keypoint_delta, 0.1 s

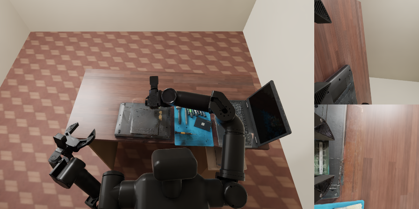R -23 1022 628, 0 92 40, 100 -1 1, 66. L -398 976 465, 35 25 90, 93 1 -37, 103. Camera 1098, -1 85 52, 100 1 0

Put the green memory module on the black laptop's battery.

R481507515541500501461502497
